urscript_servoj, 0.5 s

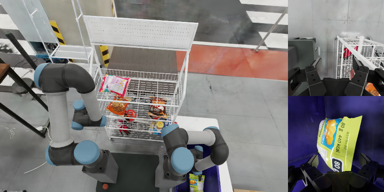R joints -253 30 71 187 -143 207, 39 -596 296, -82 -6 -57, 57 -5 -82, 85. L joints -175 -48 146 -195 -92 -88, 347 406 763, 12 -2 -99, 99 5 12, 64. Camera -196 -40 1943, 57 2 -82, 8 -100 3
servoj([-4.4095, 0.5293, 1.2310, 3.2563, -2.5016, 3.6106]) # right
rq_move(0) # right
servoj([-3.0535, -0.8382, 2.5488, -3.4017, -1.6070, -1.5380]) # left
rq_move(64) # left

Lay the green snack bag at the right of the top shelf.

servoj([-4.4176, 0.5116, 1.2540, 3.2456, -2.4984, 3.5923]) # right
rq_move(65) # left
